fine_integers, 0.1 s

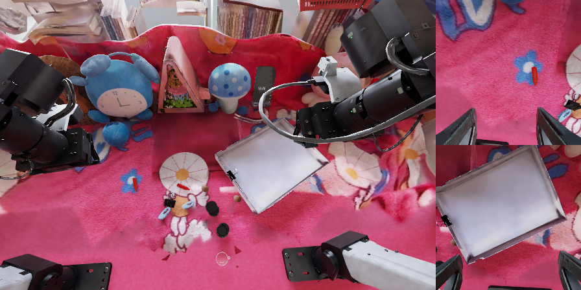R 233 -253 236, 31 2 -95, 11 -99 1, 86. L 228 246 164, 16 2 -99, 15 -99 0, 54. Camera 35 -26 547, 50 -7 -86, -7 -100 4
23257,-25346,23599,-30924,-1752,-4928,8618,22764,24557,16435,-31120,-2391,-2572,5405

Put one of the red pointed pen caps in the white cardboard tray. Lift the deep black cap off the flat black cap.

22416,-23632,22436,-30986,-1587,-4748,8592,22156,22426,13400,-30933,-3857,-1778,4106
